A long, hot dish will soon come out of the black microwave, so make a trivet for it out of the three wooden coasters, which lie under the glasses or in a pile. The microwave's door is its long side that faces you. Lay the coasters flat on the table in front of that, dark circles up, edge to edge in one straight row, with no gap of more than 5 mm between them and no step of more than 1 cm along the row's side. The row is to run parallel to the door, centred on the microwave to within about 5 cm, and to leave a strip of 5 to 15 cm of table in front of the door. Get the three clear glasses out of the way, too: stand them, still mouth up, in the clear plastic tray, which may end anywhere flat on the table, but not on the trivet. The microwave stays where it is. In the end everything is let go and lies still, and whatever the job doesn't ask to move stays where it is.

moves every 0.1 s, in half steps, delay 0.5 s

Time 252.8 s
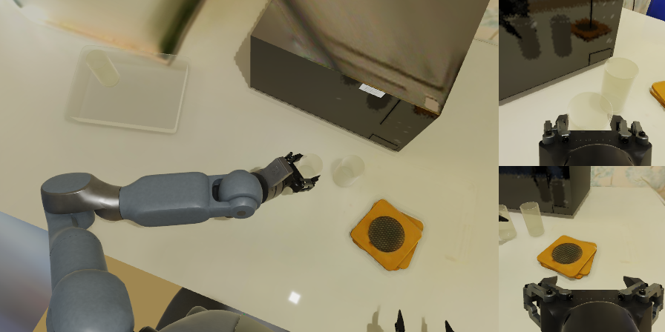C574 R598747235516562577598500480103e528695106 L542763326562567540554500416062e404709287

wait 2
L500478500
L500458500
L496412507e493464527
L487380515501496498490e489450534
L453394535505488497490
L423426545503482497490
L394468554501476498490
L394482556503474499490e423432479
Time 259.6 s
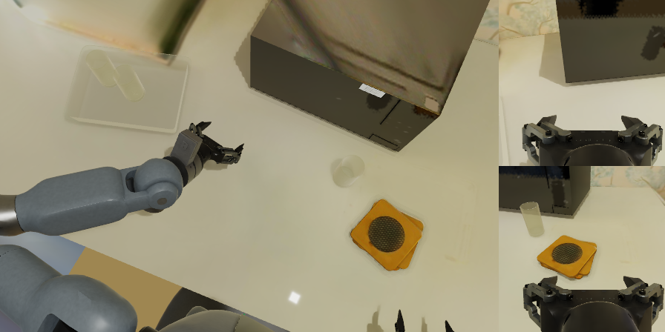C574 R598747235516562577598500480103e528695106 L488745342542568560582500442103e370679272

L618504447500528500500e577528556
L616500453500528500500
L616500451500528500500
L586502467502520501500e567486559
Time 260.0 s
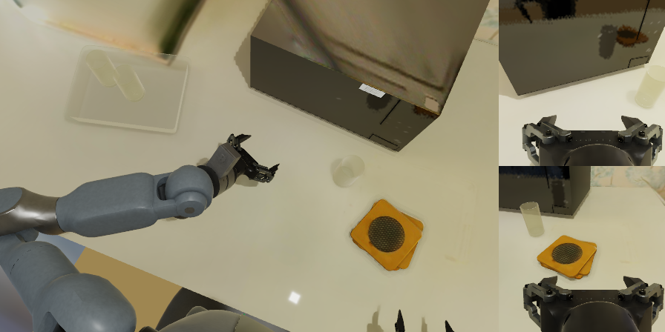C574 R598747235516562577598500480103e528695106 L513745331554567550568500427103e383697277

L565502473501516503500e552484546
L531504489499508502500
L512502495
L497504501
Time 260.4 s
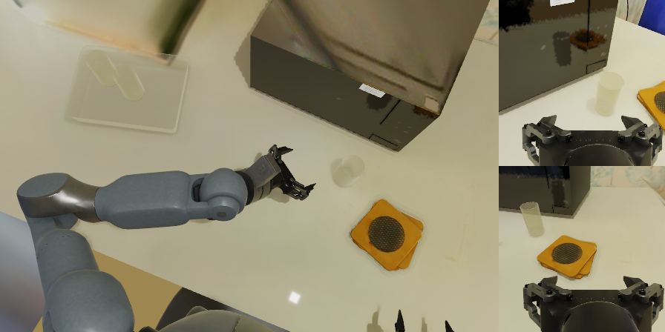C574 R598747235516562577598500480103e528695106 L537745320564567538551499414103e398704287

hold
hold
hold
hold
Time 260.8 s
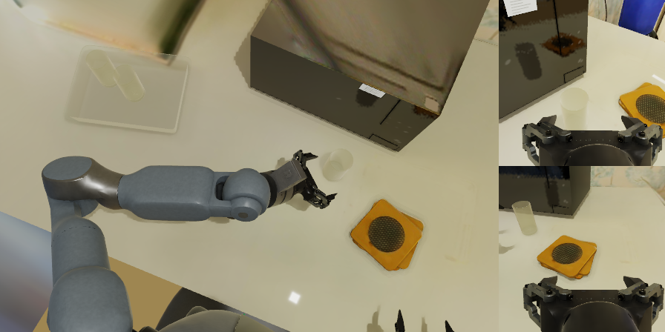C574 R598747235516562577598500480103e528695106 L549745315567567532543500410103e407702295

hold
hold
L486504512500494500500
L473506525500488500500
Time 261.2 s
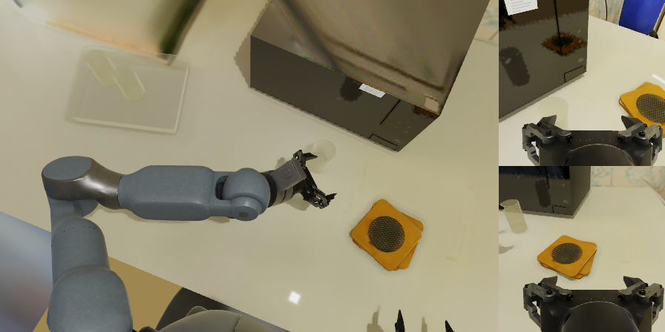C574 R598747235516562577598500480103e528695106 L549746315567567532543500410103e407702295

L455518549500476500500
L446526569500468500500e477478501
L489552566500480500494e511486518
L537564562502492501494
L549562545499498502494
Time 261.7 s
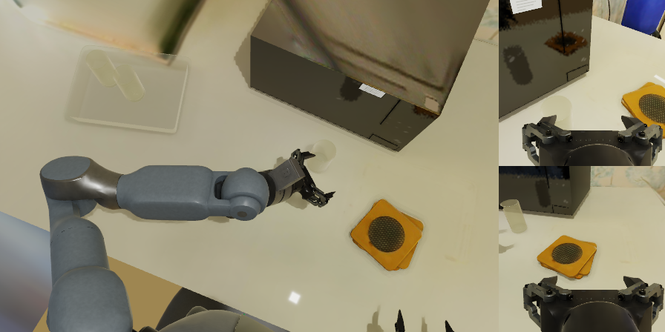C574 R598747235516562577598500480103e528695106 L547746317566567534545500411103e406702294

L537548537
L524532529e531490522
L520524517e524482522
L509510511502500501460
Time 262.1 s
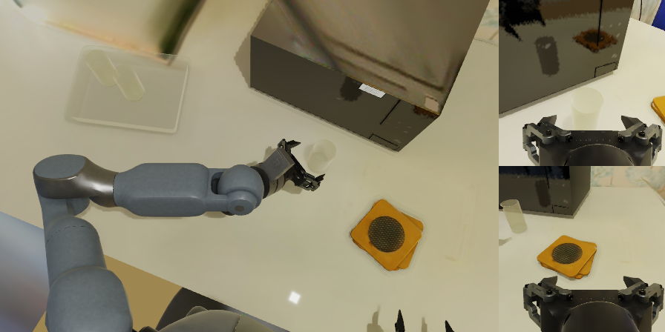C574 R598747235516562577598500480103e528695106 L543753329560567543559500419100e405700295

L506504502500500500460
L503502499500500500463
L503500499500500500482
L501500498500500500489
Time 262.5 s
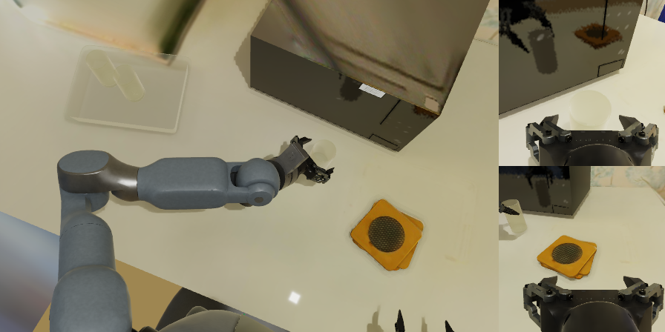C574 R598747235516562577598500480103e528695106 L550762335560567544559500419097e414702298

L503500499500500500489
L503500499500500500489
hold
hold
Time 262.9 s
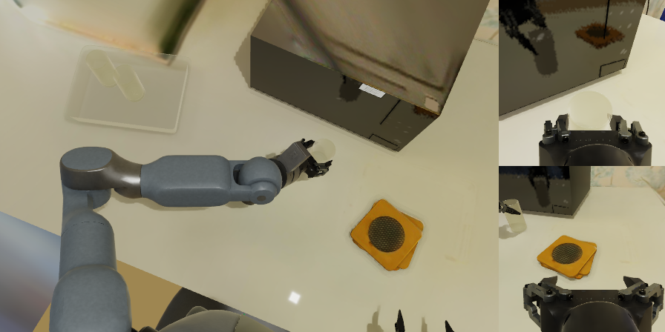C574 R598747235516562577598500480103e528695106 L550763336559567544559500420062e415701299

hold
hold
L500476500
L500454500
L491408508501498498490
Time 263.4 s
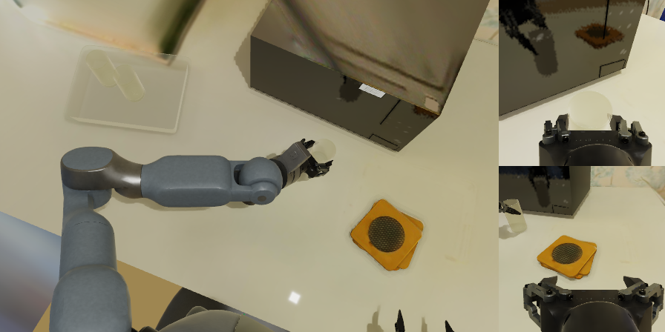C574 R598747235516562577598500480103e528695106 L551763336559567544559500420062e415701299

L481378515501496496490e478446522
L442396530503488497490e450440511
L408432540504480499490
L384474543502476501490
L385484543501476498490
L379496543501476498490
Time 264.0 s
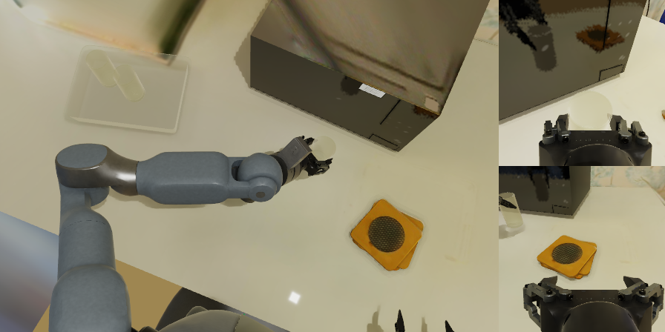C574 R598747235516562577598500480103e528695106 L548753336558569544560499420062e412698300

L379494545501476498490
L379496543500476500490
L380494546502476501490
L381494544501476498490
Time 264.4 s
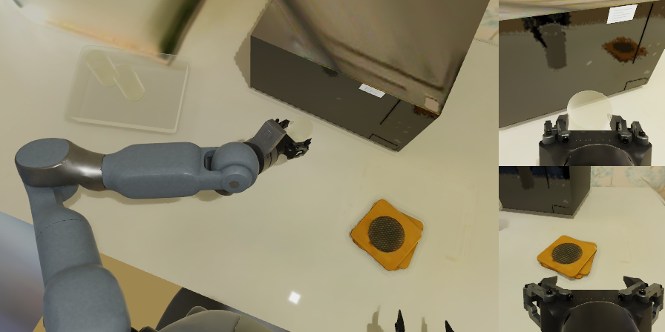C574 R598747235516562577598500480103e528695106 L529741344551568553571500430062e399688298

L379496545501474498490
L378496547502474501490
L378496547500476500490
L375496550500474500490
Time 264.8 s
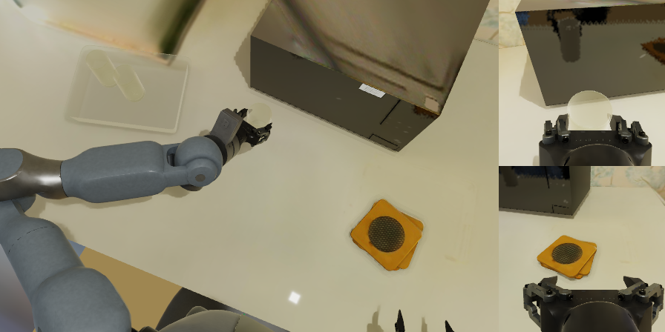C574 R598747235516562577598500480103e528695106 L503742354541568561583500444062e384679290

L372494552502472501490e467460460
L377496549502474501490e472462462
L373498550502474501490
L375508550502474501490
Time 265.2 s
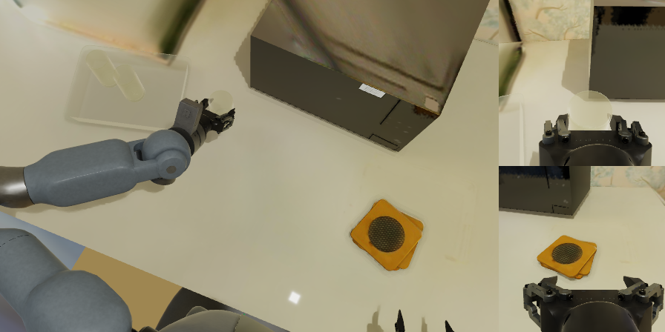C574 R598747235516562577598500480103e528695106 L479742363530568567591500460062e373669282

L375518550502476501490
L409562534500482500490
L438594524500488500490
L477590505
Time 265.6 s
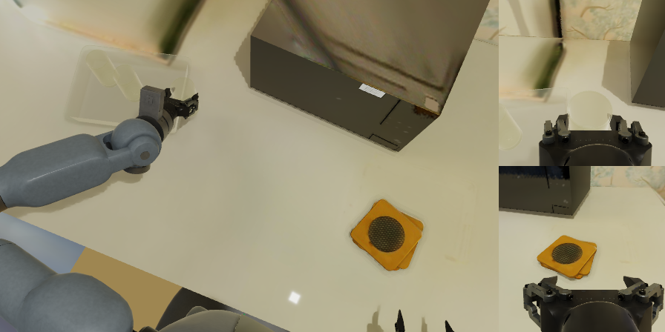C574 R598747235516562577598500480103e528695106 L454741372517568572597500477062e367661274

L484560503
L496530507
L497526501
L497510503
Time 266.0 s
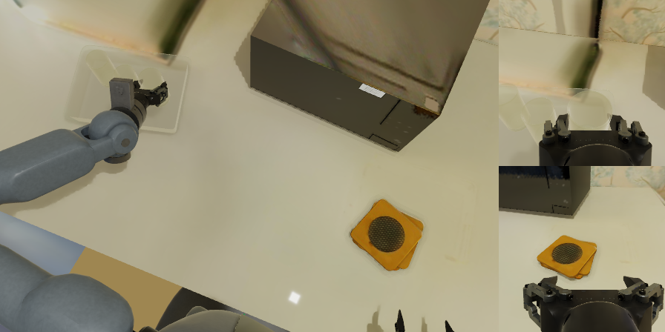C574 R598747235516562577598500480103e528695106 L433749380506567574600500492062e366657272

L497502503e499510496
Le499510496
hold
hold
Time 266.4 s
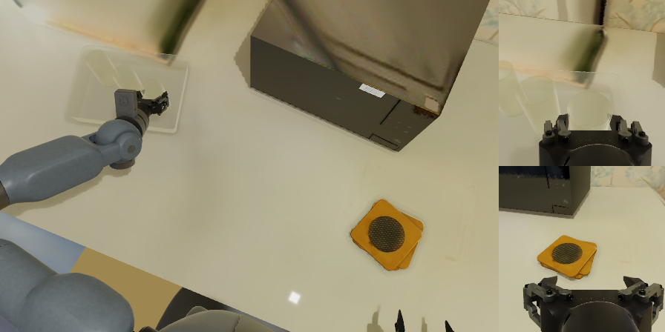C574 R598747235516562577598500480103e528695106 L431761381506568573600500493062e367663274

hold
L499500502500500500529
L499498502500500500529
L500500500500500500524
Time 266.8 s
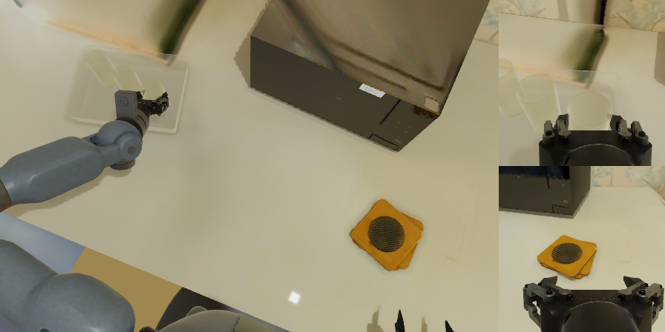C574 R598747235516562577598500480103e528695106 L431762381506567574600499493062e367664274

L501500498500500500507
hold
hold
hold
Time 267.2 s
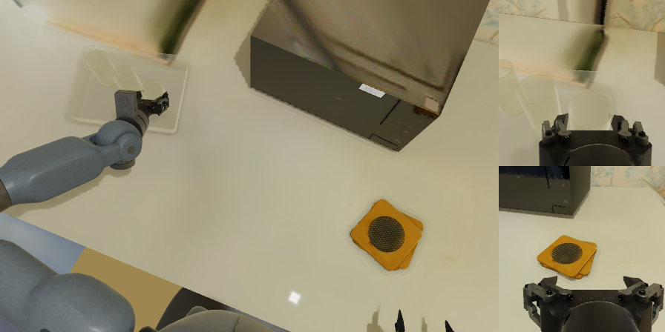C574 R598747235516562577598500480103e528695106 L431762381505567574600500493075e367665274

hold
R505508510500490500500 L500484487
R510518520498478499500 L498470472
R523530534498466499495 L497442449500500500510
R528538543497458501495e663494516 L498426428500502500510
R534544544496454501492e672486532 L510428411500520500511
R533546542494454498495 L518446399498536499506
